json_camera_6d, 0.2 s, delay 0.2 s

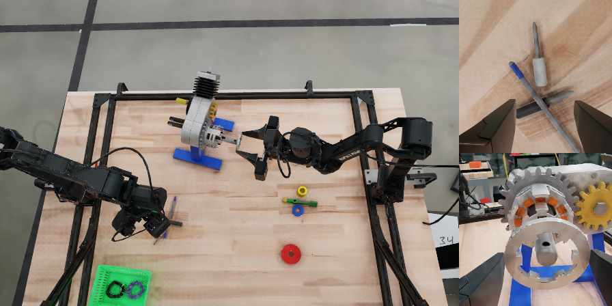R 38 -29 977, -95 -20 25, 28 -89 37, 57. L -220 199 987, 25 56 79, -69 -46 55, 39. Camera 1053, -3 -38 -92
{"right": {"position": [0.038, -0.029, 0.977], "rotation": [-0.153, -0.418, -0.895, 0.281, -0.887, 0.366], "gripper": 0.057}, "left": {"position": [-0.220, 0.199, 0.987], "rotation": [-0.674, 0.686, -0.274, -0.693, -0.460, 0.555], "gripper": 0.039}}

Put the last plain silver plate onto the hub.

{"right": {"position": [-0.004, -0.038, 0.986], "rotation": [-0.153, -0.414, -0.898, 0.279, -0.889, 0.362], "gripper": 0.046}, "left": {"position": [-0.220, 0.199, 0.987], "rotation": [-0.675, 0.686, -0.273, -0.693, -0.460, 0.555], "gripper": 0.039}}
